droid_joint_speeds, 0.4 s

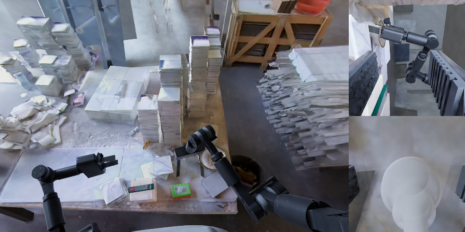R joints -64 93 64 -82 5 91 17, 555 -120 34, 26 6 -96, 18 -98 -1, 79. L joints -102 -102 67 -93 -77 103 -9, 492 235 183, 17 -98 1, 0 1 100, 39. Camera 37 -27 1029, 63 -4 -78, -10 -100 -3

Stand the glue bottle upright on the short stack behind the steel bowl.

[0.00, 0.00, 0.00, 0.01, 0.00, 0.00, 0.00, 0.08, 0.00, 0.00, 0.00, 0.00, 0.00, 0.00, 0.00, 0.50]
